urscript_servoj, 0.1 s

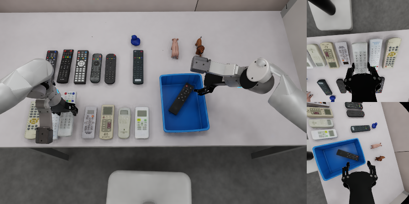R joints 99 62 -111 -102 45 27 34, 494 -208 162, 37 43 -82, 93 -23 30, 72. L joints -106 53 128 -90 18 -51 -54, 417 281 65, -1 0 -100, 3 100 0, 48. Camera 148 -5 849, 36 -5 -93, -4 -100 3
servoj([1.7239, 1.0804, -1.9434, -1.7783, 0.7822, 0.4646, 0.5852]) # right
rq_move(2) # right
servoj([-1.8563, 0.9296, 2.2407, -1.5678, 0.3142, -0.8824, -0.9496]) # left
rq_move(85) # left

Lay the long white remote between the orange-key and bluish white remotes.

servoj([1.7300, 1.1057, -1.9459, -1.7868, 0.7670, 0.4475, 0.5883]) # right
rq_move(0) # right
servoj([-1.8357, 0.9210, 2.2357, -1.5591, 0.3301, -0.8717, -0.9331]) # left
rq_move(237) # left
